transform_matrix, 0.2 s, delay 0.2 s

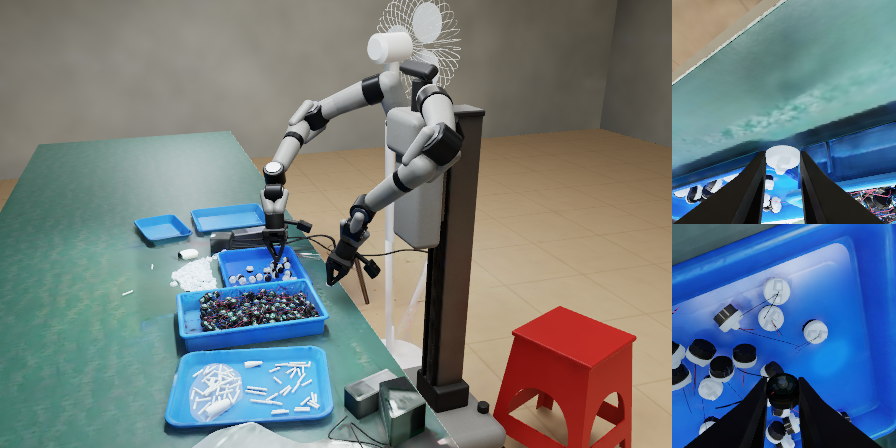R 429 -30 84, 1 17 -99, 39 91 16, 19. L 317 138 62, 31 -23 -92, 60 80 0, 21. Camera 890 1690 836, -33 -88 -34, -94 35 0
right matrix: -0.920 0.393 0.011 0.429 0.389 0.905 0.171 -0.030 0.057 0.162 -0.985 0.084; gripper: 0.019
left matrix: -0.737 0.601 0.309 0.317 0.555 0.799 -0.232 0.138 -0.387 0.001 -0.922 0.062; gripper: 0.021

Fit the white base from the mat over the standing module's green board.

right matrix: -0.792 0.590 -0.157 0.439 0.529 0.791 0.307 -0.070 0.305 0.160 -0.939 0.081; gripper: 0.012
left matrix: -0.666 0.686 0.292 0.313 0.622 0.727 -0.290 0.094 -0.412 -0.011 -0.911 0.073; gripper: 0.014
